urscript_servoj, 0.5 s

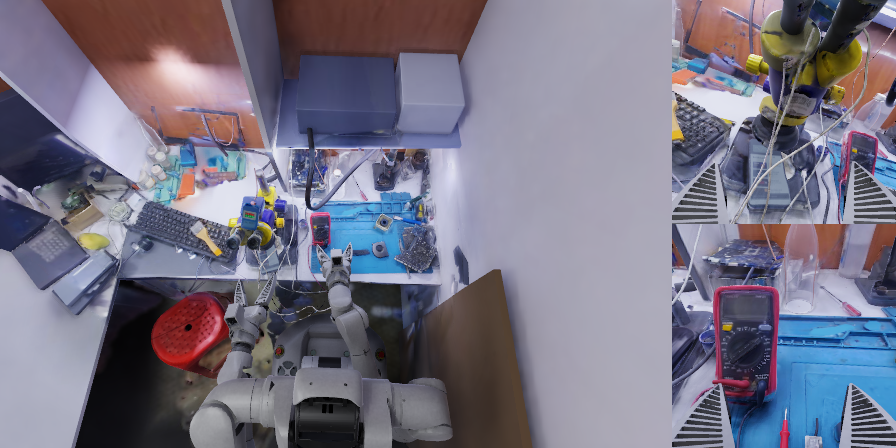R joints -67 8 -30 -130 0 -62 -26, 513 0 65, 81 9 -58, 11 -99 0, 115. L joints 125 -18 -8 -164 -17 24 -13, 342 258 177, 93 0 -37, 13 -94 32, 119. Camera 58 -6 1338, 40 0 -92, 4 -100 1
servoj([-1.1704, 0.1323, -0.5314, -2.2721, -0.0043, -1.0784, -0.4455]) # right
rq_move(11) # right
servoj([2.1741, -0.3161, -0.1440, -2.8546, -0.2907, 0.4258, -0.2275]) # left
rq_move(2) # left

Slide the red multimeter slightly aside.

servoj([-1.0181, 0.1514, -0.5873, -2.1603, 0.0524, -1.0618, -0.4958]) # right
rq_move(8) # right
